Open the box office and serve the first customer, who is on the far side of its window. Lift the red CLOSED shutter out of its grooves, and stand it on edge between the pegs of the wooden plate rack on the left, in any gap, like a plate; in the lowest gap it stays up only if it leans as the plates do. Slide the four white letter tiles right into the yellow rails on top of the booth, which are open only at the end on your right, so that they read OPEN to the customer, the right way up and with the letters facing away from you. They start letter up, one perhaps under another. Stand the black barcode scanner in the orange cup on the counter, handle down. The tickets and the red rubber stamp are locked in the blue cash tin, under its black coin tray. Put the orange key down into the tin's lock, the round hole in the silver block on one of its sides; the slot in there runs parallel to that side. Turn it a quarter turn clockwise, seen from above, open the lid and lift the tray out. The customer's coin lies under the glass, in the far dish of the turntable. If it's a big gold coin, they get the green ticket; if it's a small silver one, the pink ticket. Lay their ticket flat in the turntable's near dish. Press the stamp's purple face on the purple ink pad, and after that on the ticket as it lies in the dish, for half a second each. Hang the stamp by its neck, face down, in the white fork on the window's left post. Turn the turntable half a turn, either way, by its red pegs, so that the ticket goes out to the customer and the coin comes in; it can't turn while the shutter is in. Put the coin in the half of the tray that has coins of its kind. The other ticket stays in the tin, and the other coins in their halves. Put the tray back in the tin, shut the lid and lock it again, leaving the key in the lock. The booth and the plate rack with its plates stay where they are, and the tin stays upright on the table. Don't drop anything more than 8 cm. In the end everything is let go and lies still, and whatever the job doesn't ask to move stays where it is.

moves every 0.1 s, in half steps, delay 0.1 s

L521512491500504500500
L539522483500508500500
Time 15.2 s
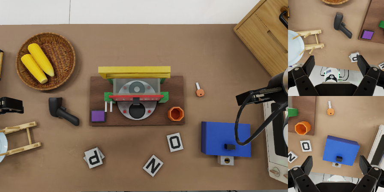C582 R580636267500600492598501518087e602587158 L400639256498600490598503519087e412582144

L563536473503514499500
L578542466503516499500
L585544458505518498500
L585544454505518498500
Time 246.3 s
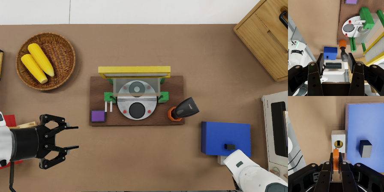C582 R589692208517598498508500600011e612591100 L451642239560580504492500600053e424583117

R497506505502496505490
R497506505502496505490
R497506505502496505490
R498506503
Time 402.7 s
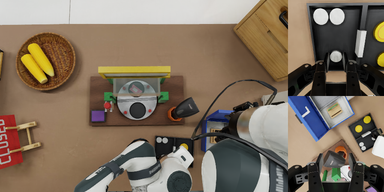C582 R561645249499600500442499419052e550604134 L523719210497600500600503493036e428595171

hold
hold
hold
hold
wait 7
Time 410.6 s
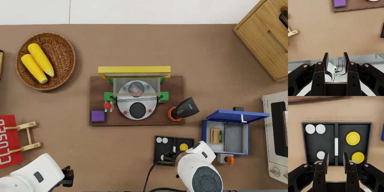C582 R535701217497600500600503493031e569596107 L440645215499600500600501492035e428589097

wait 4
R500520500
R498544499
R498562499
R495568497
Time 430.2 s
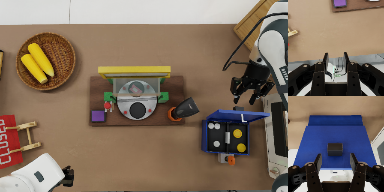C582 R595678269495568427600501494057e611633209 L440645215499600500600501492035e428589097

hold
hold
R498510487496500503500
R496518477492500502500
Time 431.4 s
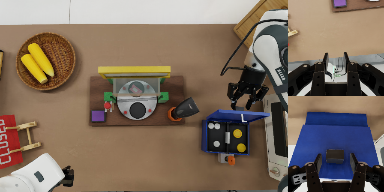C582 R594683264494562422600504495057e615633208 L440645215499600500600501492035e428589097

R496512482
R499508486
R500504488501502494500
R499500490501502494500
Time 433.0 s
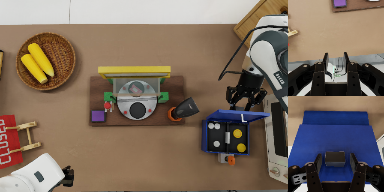C582 R594685261495561421600502495057e617628206 L440645215499600500600501492035e428589097

hold
hold
hold
hold
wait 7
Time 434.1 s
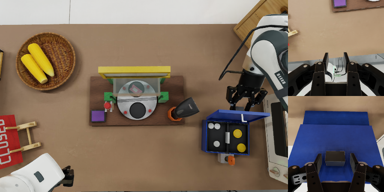C582 R594685261494562421600502495057e618628206 L440645215499600500600501492035e428589097

hold
hold
hold
hold
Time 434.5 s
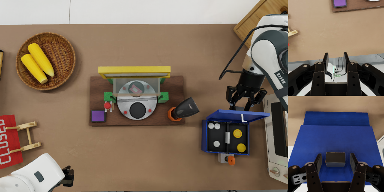C582 R594685261494562421600503494057e618629206 L440645215499600500600501492035e428589097

hold
R501498498498500499460
R501498498498500499460
R501498498498500499460
R501498498498500499460
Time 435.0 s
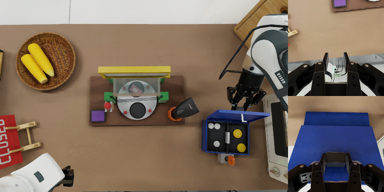C582 R594685262494562422600503494035e617629206 L440645215499600500600501492035e428589097

R501498498498500499465
R501498498498500499465
R501498498498500499464
hold
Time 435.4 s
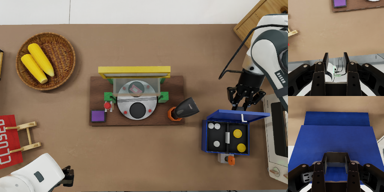C582 R594685262494561421600503494035e617629206 L440645215499600500600501492035e428589097

hold
hold
hold
R502496485515500497490
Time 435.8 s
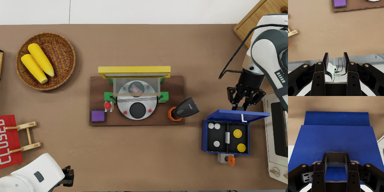C582 R594685262494561421600503494035e618626204 L440645215499600500600501492035e428589097

R501492473531500497490
R502490460548502497490
R502486446559502496490
R504484431562502496490
R506486414561500493490
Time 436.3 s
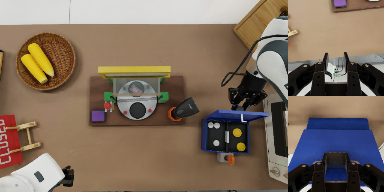C582 R593683262491577437600505492035e621612192 L440645215499600500600501492035e428589097

R506498407560498490490
R507508405560498490490
R506514407560498490490
R509520406561500488490
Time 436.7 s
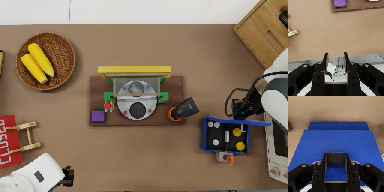C582 R591681255491592461600506493035e614592166 L440645215499600500600501492035e428589097

R514524409562502487490
R522522411564504483490
R530522416565504481490
R529526418566506480490
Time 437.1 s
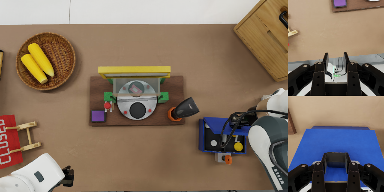C582 R589684247490599487599509494036e592586140 L440645215499600500600501492035e428589097

R529534420561504481490
R530540421557504484490
R529550422543502485490
R530556425530502487490
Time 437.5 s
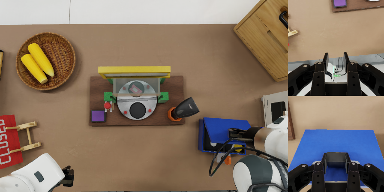C582 R588686240494599516600507493036e576590117 L440645215499600500600501492035e428589097

R530564430520502488490
R528568433512500491490
R529576436508500493490
R529580439504500493490
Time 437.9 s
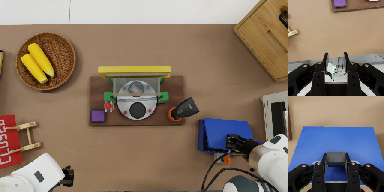C582 R588689236497597525600505493035e573595105 L440645215499600500600501492035e428589097

R529574448
R530574455
R531570460498500495490
R531568465
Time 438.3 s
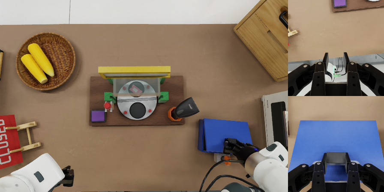C582 R588693232497596528600505493035e573597100 L440645215499600500600501492035e428589097

R531564469
R531566469498500495490
R532566472499500493490
R532568472499500493490
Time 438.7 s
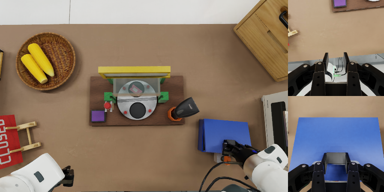C582 R587696230497596529600505493035e574598099 L440645215499600500600501492035e428589097

R531568474499500493490
R531562476499500493490e486500513
R532554479498500495490e485500515
R533548482498500495490
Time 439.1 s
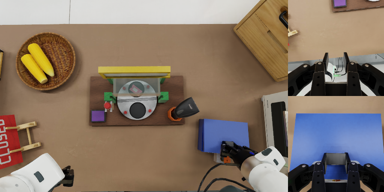C582 R587699229497595530600505493035e574598099 L440645215499600500600501492035e428589097

R534542484497500494490
R533540486497500494490
R535538487497500494490
R535538487497498494490
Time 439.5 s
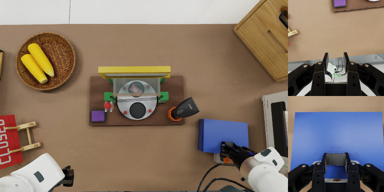C582 R587700228497595530600505493035e574598098 L440645215499600500600501492035e428589097

R535538487497498494490
R532536488504500493490
R531536490509500491490
R528534490517500491490
R527530492522500489490
R527526492517498489490
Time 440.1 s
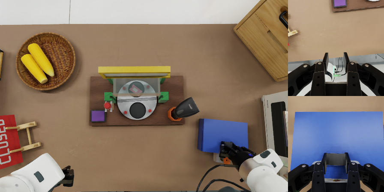C582 R587701228497594535600506492035e574599097 L440645215499600500600501492035e428589097

R529520493510498490490
R529516493506498490490e486508497
R529514493503498490490
R529514493503498490490
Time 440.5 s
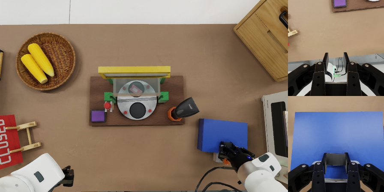C582 R587702228497592538600506492035e575599096 L440645215499600500600501492035e428589097

R529514493503498490490
R529514493503498490490
R528512495502498492490
R528510495501500494490
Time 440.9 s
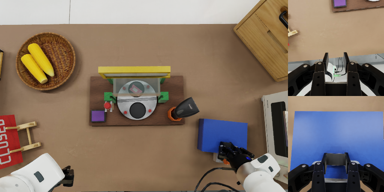C582 R587703228498592540600505493035e574599095 L440645215499600500600501492035e428589097

R528508495499500493490
R528508495499500493490
R528508495498500495490
R528508495
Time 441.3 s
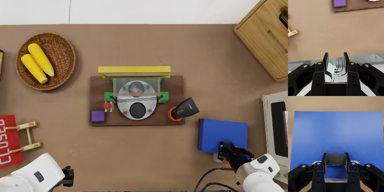C582 R587703228499592540600504493035e574600095 L440645215499600500600501492035e428589097

R528508495
R516504495
R506500497
R506500497498500495520
R506500497498500495520
R506500497497500496520
R504500497499502497515
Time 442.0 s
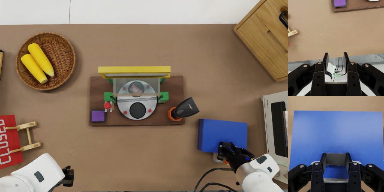C582 R587703228500592540600503494047e573600095 L440645215499600500600501492035e428589097

R502496501
R501494503
R501492503
R499494502
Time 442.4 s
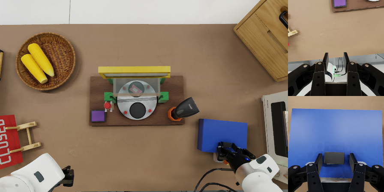C582 R588704227500592540600502494055e573600095 L440645215499600500600501492035e428589097

R499496502
hold
hold
hold
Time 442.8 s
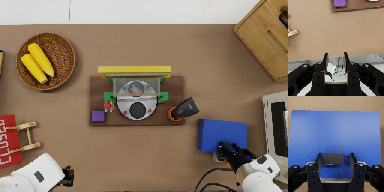C582 R588703227501591540600502494055e573601094 L440645215499600500600501492035e428589097

R496480495492500502500
R496462491485500503500
R496436482473500503500
R497418476468500505500
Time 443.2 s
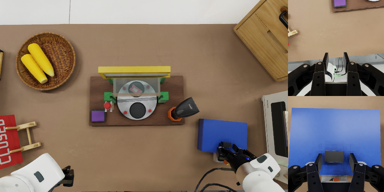C582 R588700226501594533600501493055e571602093 L440645215499600500600501492035e428589097

R497426464465502506486
R494442458467502507486
R492462457471504507487
R490478469480502507500e492500507
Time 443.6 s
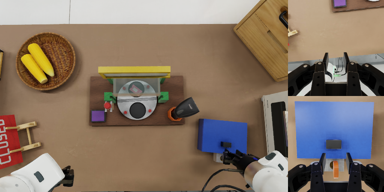C582 R588691220501599516600501491041e567605092 L440645215499600500600501492035e428589097

R489484474483502506488
R491488475485500506488
R492488477486500504488
R491488479488500505500
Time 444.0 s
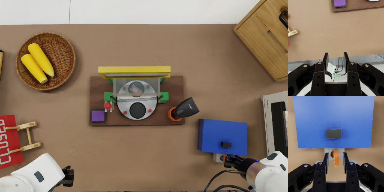C582 R587690215500600508599501490029e566605093 L440645215499600500600501492035e428589097

R490488481488500505500
R491486483490500506500
R491486483490500506500
R491488488492498507500
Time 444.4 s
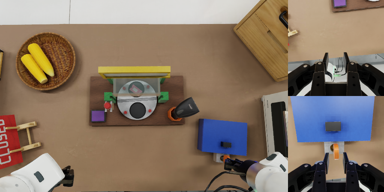C582 R587690213500600503599500489029e566605093 L440645215499600500600501492035e428589097

R492490493494498506500
R492492498497498505500
R493494501
R492494502
